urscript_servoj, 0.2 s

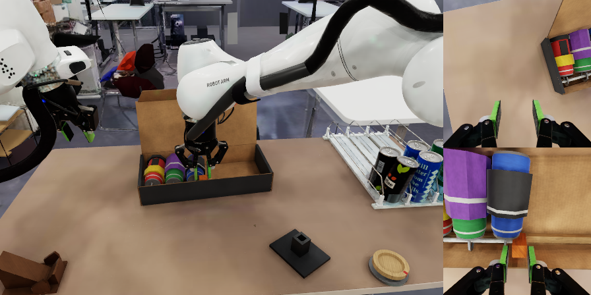R joints 24 35 22 -83 -13 115 43, 538 49 68, -1 0 -100, 8 -100 0, 30. L joints -52 -23 42 -136 21 136 -12, 528 336 202, 33 -7 -94, -19 -98 0, 45. Camera -149 53 564, 85 -7 -52, -8 -100 0
servoj([0.4142, 0.6027, 0.3810, -1.4453, -0.2211, 2.0019, 0.7466]) # right
rq_move(164) # right
servoj([-0.9075, -0.4038, 0.7291, -2.3675, 0.3741, 2.3783, -0.2146]) # left
rq_move(119) # left

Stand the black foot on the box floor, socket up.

servoj([0.4179, 0.5706, 0.3840, -1.3973, -0.2030, 1.9226, 0.7361]) # right
